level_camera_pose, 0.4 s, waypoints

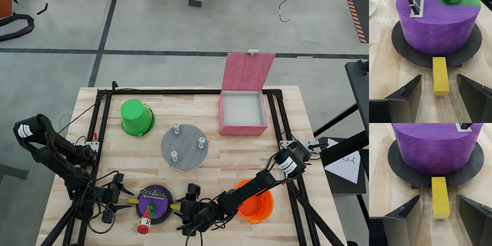R -45 896 45, -81 58 11, 14 0 99, 40. L -246 890 73, 81 58 -11, -14 1 -99, 40. Camera 919, -2 90 44, 100 2 0
R489724261419558511514500599040 L439723268581558489486501401040

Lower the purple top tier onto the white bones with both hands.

R489724261419558511514500599035 L440724268581557489486500401035
